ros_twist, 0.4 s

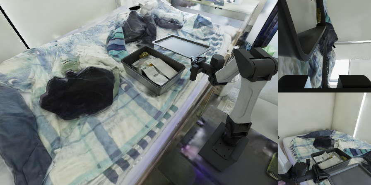R 408 -278 118, 98 -12 -13, 12 -11 99, 11. Camera 70 500 722, 48 -43 -76, -70 -71 -4

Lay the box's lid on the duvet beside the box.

twist: {linear: {x: -0.003, y: -0.044, z: -0.121}, angular: {x: 0.06, y: 0.36, z: 0.00}}
gripper: {position: 0.000}
